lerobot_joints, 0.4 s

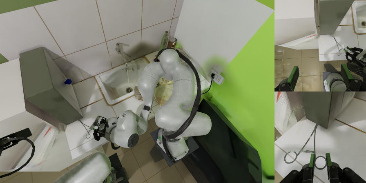R joints -39 83 76 -165 -156 96 99, 261 156 104, 66 48 -59, 60 -80 2, 28. L joints 8 -84 15 -150 8 96 17, 203 360 487, 50 0 -86, 0 -100 0, 91. Camera -81 39 961, 45 -25 -86, -48 -88 0
{"right_j1.pos": -38.8, "right_j2.pos": 83.2, "right_j3.pos": 76.1, "right_j4.pos": -164.7, "right_j5.pos": -156.4, "right_j6.pos": 96.2, "right_j7.pos": 98.9, "right_grip.pos": 30, "left_j1.pos": 8.1, "left_j2.pos": -84.0, "left_j3.pos": 14.8, "left_j4.pos": -149.5, "left_j5.pos": 8.2, "left_j6.pos": 95.7, "left_j7.pos": 16.8, "left_grip.pos": 100}

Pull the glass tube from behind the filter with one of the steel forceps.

{"right_j1.pos": -24.8, "right_j2.pos": 75.5, "right_j3.pos": 66.0, "right_j4.pos": -165.2, "right_j5.pos": -162.6, "right_j6.pos": 79.5, "right_j7.pos": 119.3, "right_grip.pos": 0, "left_j1.pos": 8.1, "left_j2.pos": -84.0, "left_j3.pos": 14.8, "left_j4.pos": -149.5, "left_j5.pos": 8.2, "left_j6.pos": 95.7, "left_j7.pos": 16.8, "left_grip.pos": 100}
